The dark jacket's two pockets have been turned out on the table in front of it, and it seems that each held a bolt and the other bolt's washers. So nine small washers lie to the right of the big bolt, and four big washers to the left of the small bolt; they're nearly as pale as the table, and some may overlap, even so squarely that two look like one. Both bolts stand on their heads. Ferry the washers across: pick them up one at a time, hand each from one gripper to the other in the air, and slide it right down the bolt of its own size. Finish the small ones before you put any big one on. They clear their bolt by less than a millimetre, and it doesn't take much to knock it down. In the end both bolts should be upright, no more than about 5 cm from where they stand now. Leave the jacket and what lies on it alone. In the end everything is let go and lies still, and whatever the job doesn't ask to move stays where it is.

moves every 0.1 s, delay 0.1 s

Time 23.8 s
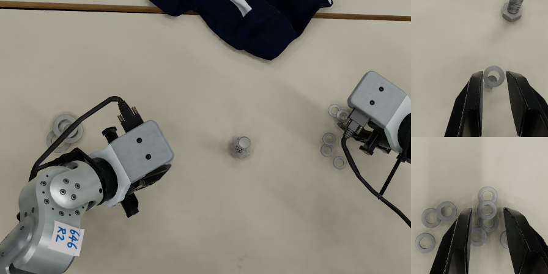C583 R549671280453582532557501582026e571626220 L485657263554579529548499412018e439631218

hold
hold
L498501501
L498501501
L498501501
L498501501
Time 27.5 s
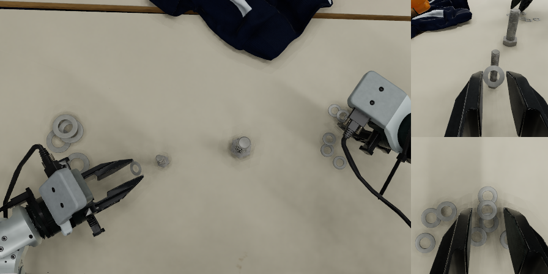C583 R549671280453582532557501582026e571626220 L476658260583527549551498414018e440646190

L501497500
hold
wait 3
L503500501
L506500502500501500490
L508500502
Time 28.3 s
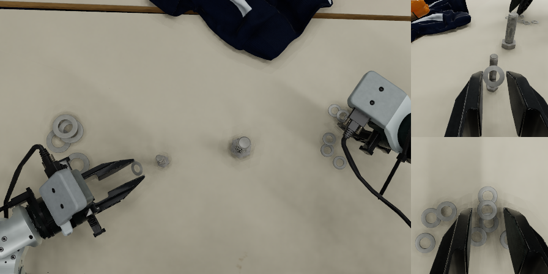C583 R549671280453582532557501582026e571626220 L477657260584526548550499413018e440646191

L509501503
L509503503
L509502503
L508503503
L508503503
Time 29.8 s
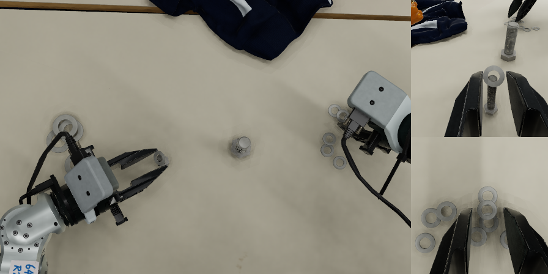C583 R549671280453582532557501582026e571626220 L484656263584526547549499413018e442647195

L501502501
L501502501
L501502500
hold
hold
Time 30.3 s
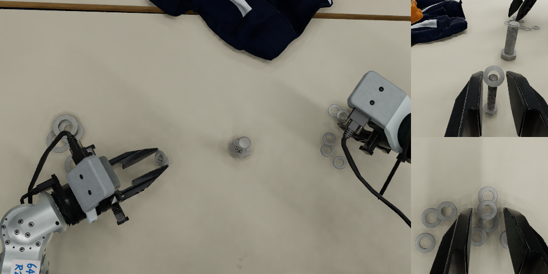C583 R549671280453582532557501582026e571626220 L484657263584526547549499413018e442647195

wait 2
L500502500498500502490
L500503500496500505490
L500503500494500512490
L500502500492501516490
L500503499491501519490
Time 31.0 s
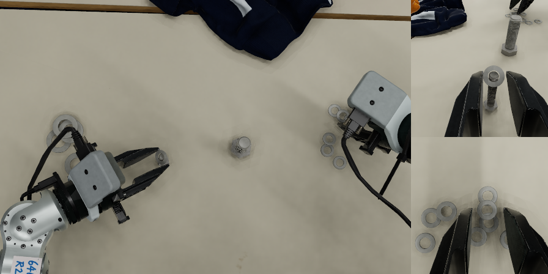C583 R549671280453582532557501582026e571626220 L485657263581538545549498413018e441645198

L499504498489500519490
L498504498489499519490
L497503498489499520490
L497503498489499520490
L495506497489498520490
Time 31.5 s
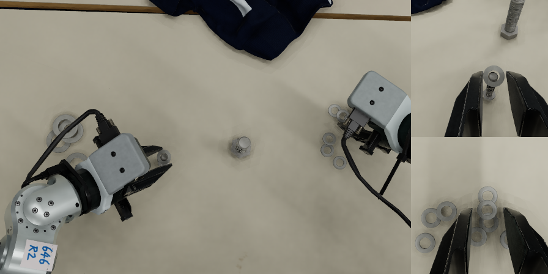C583 R549671280453582532557501582026e571626220 L486657263567565535548498412018e439638209

L495506498490498517490
L494506498492498515490
L495504500495498509490
L494503501497498505490
L495501502
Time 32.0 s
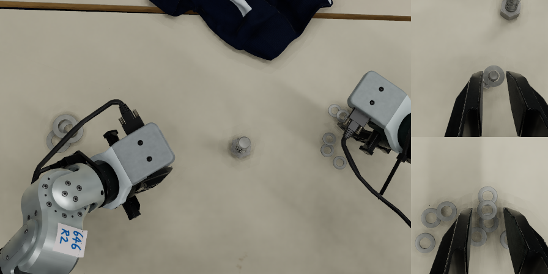C583 R549671280453582532557501582026e571626220 L485659262554580527549497413018e440633217

L496499503
L496498504
L496498504
L497498504
L499498503
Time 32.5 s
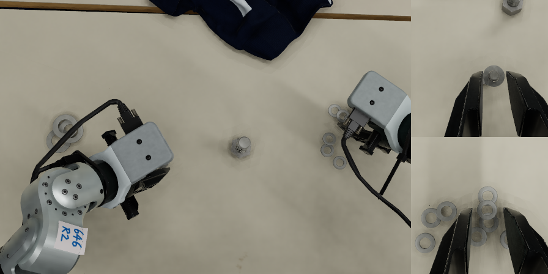C583 R549671280453582532557501582026e571626220 L484659262553580528550497413018e440632218

L499498502
hold
hold
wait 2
R500502500 L500504500
R500504500 L500507500
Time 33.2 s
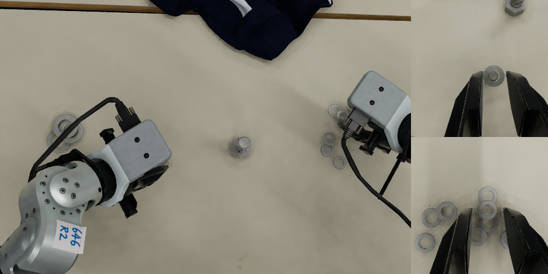C583 R549671280453582532557501582026e571626220 L484659263553580528550498414018e440633217

R500506499 L500512500
R501507499 L501515499
R501507499 L501518499
R501506499 L501518500
R501504499 L501516500
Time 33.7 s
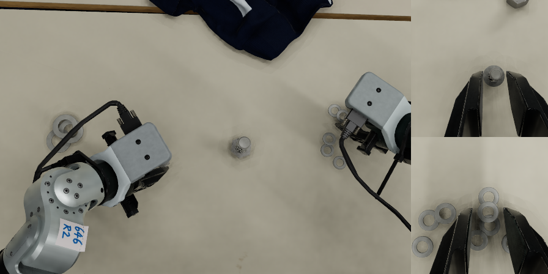C583 R549673280452582532557501582026e570626221 L484665263553580528550497414018e440635215

R501503499 L502514500
R501503499 L502512499
R501502499 L501510499
R501502498500501500474 L501506498500500500514
R501502498499501500474 L502504498500500500508
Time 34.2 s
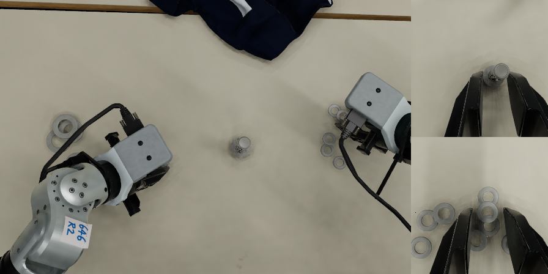C583 R549673280453582533557500582018e570627220 L484669263553580528550497414020e440636214

R500502498499500500482 L502502498500501500505
R500502498499500500482 L502501498
R500502498499500500482 L502501498
R500502498 L502502498
R500502498 L501502498
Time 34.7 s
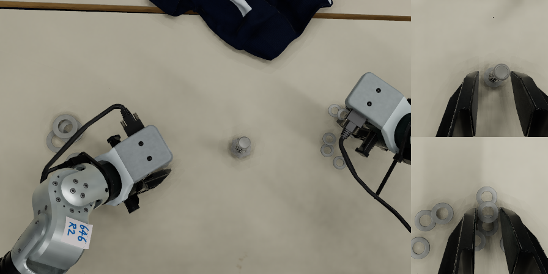C583 R549673280453582533557500582018e570627220 L484669263553580528550498413026e440636213

R499499499 L498496497
R499497501 L495491496
R499494501 L493486496498499496500
R499492502 L494483496495499492500
R499488503 L495481496491499486500
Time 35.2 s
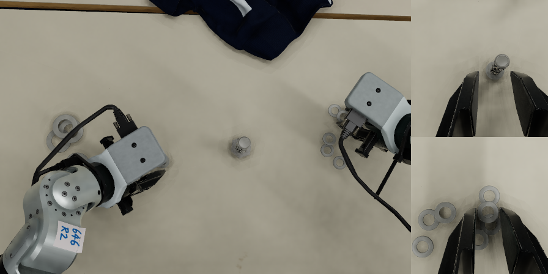C583 R549673279453583531558502582018e570626220 L482665262555579528551496414026e438635213

R498484505 L495479497488499482500
R497472506507498503490 L496477500487498480509
R495463505510496507490 L497476501487498479509
R491456502515494512490 L500475503487498479506
R485454500518492515490 L501476503487498479500
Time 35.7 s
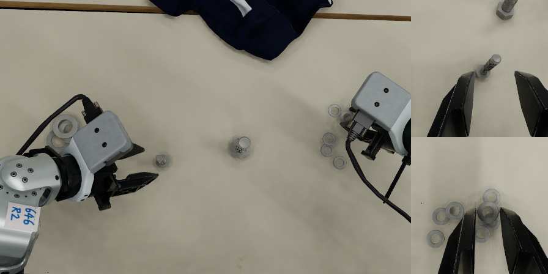C583 R548665278447578533555502583018e573625218 L480657262574565517547467418035e437633214

R478453497520491517490 L503476504487498479500
R475450498522491518490 L505477504487498478500
R473452496522492517490 L507477505487499478500
R472454495523492517490 L508478505487499478500
R469457494522492517490 L510478505487499479500
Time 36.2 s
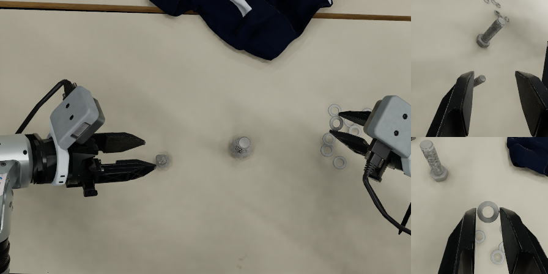C583 R538651273426554540545496589018e576628210 L482648264590542510536441428035e439631218

R469459494522492517490 L510479505487498479500
R468462493521492517490 L512479505486498479500
R467464492521492517490 L513480506486499478500e507494509
R465468492521492517490 L514480506487499478500e507495509
R464470492521493517490 L514482505487499478500
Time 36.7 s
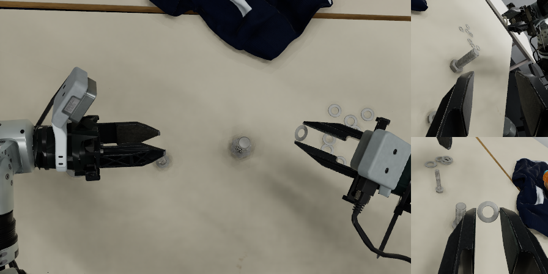C583 R524639268411522539537485592018e573636205 L486641267599515507516421441035e443630222

R463475494521493517490 L516483505487498479500
R462480495520492516490 L516482505487499478500
R475486498514495510490 L510486504492499485500
R480490501513495509490 L510486503492499485500
R480492502515494511490 L514484502491499483500
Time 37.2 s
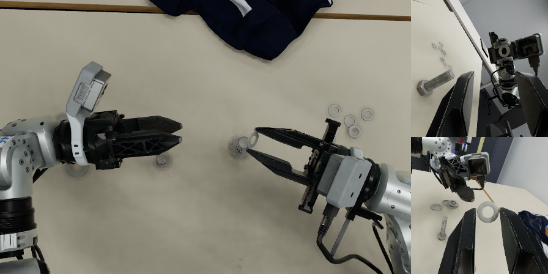C583 R510633266406494533533473590018e563643207 L492637269599491510496411454035e448632224

R480494503518493515490 L519484501488499479500
R485496503518493515490 L518487500487499479500
R491497502513495510490 L512489500491499485500
R497497501511497508490 L509491499494499489500
R499495500509497507490 L509492497496500491500
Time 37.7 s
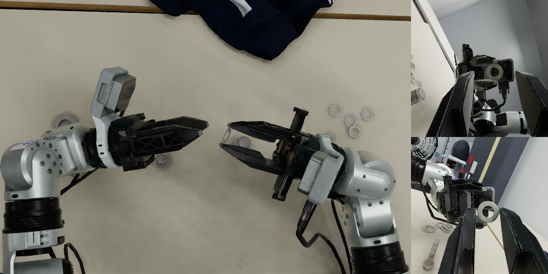C583 R504633267407470520530463588018e552646212 L499634269594468516475409468035e453636224

R499494501509498508490 L511491496496501490500
R500494501507499505490 L508491497498501494500
R500494500505500503490 L508492496499501496500
R500493500503500502490 L507493496
R499492500503500502490 L507493495
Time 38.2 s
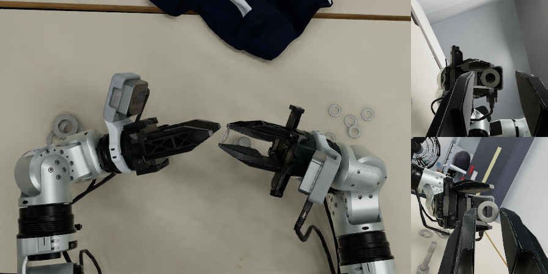C583 R504633267408465517531460587018e550646214 L502633269592464517470409470035e455639222

R499492500503500502490 L506493496
R499492500503500502490 L506493495
R499493500 L505493496
R499495500 L504494496e497500499
R499497500e505497502 L503495497e496499500
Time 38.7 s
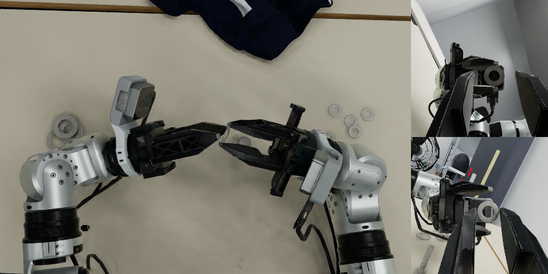C583 R504631267409463517532459586018e550645215 L503632268592464517470409470035e456640222

Re505498502 L504495497
L503496498
L501497498
L501497498
L501498499
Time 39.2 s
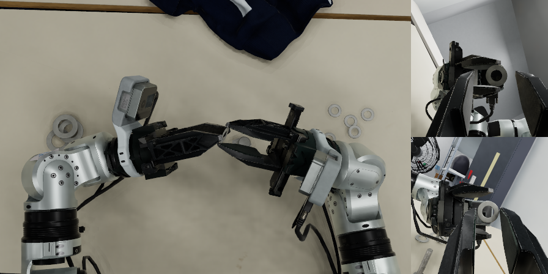C583 R503631267409463516532459585018e550645215 L504631268591462516468410470035e456640221

hold
hold
hold
hold
L500499500501500500464
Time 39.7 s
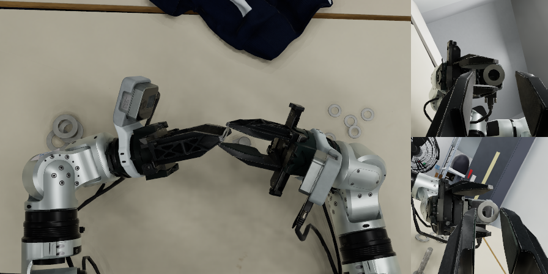C583 R504631267408463516532459586018e551645215 L504631267591462516468410470028e455640221

L500499500501500500464
L500499500501500500479
L500500500500500500482
L500500500500500500482
L500499500500500500482
R500500500500500500514
R501500499500500500508
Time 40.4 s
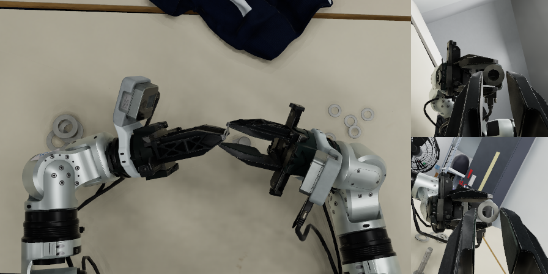C583 R504631267408463516532459585023e553645214 L504631267591462516468410470018e455639222

R508499496497501496505 L495498502504499503490
R514499493494502493500 L490497503507498506490
R523501489490504488500 L482498502512496510490
R529503487487505486500 L476501501515495513490
R533506488486506485500 L474505497517494515490
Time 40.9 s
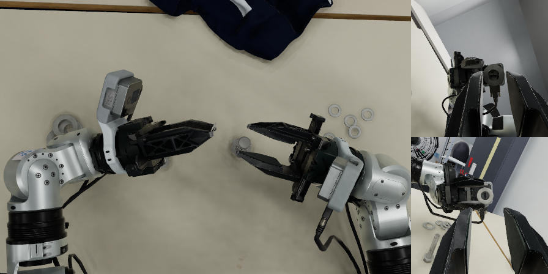C583 R512633265405479524530464588026e561643208 L498629268594470516479412458018e451638220

R535506492486507486500 L473510496517494515490
R535511494486507486500 L475513492517494515490
R536515496485508485500 L476514492518494515490
R536517498486508485500 L476516492519494515490
R535519499486508485500 L477516493519494515490
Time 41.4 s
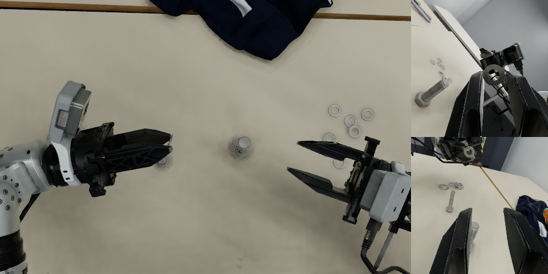C583 R528641262407513535531477592026e575635200 L486635264598491519506425435018e441638213

R533523499486508485500 L478519492519493515490
R533525499486508484500 L479521492519493516490
R532528500486509483500 L481521494520493516490
R532530501486509482500 L482522495520493516490
R528532502486509483500 L485524496519493515490
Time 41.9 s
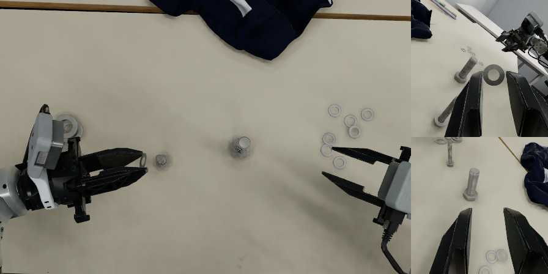C583 R539651262416540538535486593026e580629198 L479644260596506526525445420018e437639204

R524531501487508485500 L488523498517494514490
R519524502490507488500 L491519500514495511490
R516520502491506489500 L494517501512495510490
R513517502491506489500 L496516501511494510490
R511516501492506490500 L497514501510495509490
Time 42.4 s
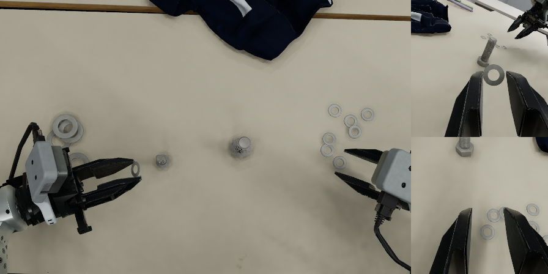C583 R545663262430561535541495591026e581626200 L477652259592516535539469413018e437642197

R509513500493505491500 L498511501508496508490
R507507501496503494500 L497509501505497506490
R507505502495503492500 L498509500506496507490
R507506502493505490500 L498510501509495509490
R507508502491506487500 L499511500511495510490
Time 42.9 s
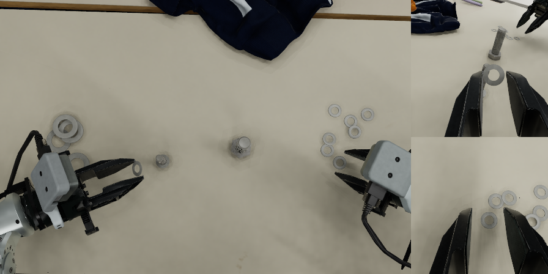C583 R546666262437571532544498590026e581625203 L477655259589520540544481412018e438643194

R507506500494505491500 L498508501508496508490
R507505500494504491500 L498507500507496507490
R507504501494505491500 L498507500508496508490
R506502502495504493500 L498506499506497507490
R507501501498503496500 L498504500503498504490
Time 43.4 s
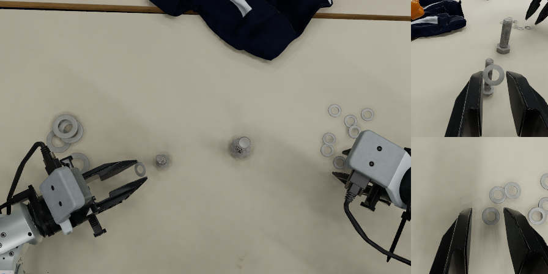C583 R546669262448581527548502587026e580623207 L478656259585524546548498412018e438644191

R506500501500502498500 L497504500
R505498503 L496505499
R506498503 L496505499
R506498503 L496505499
R505498503 L497504500
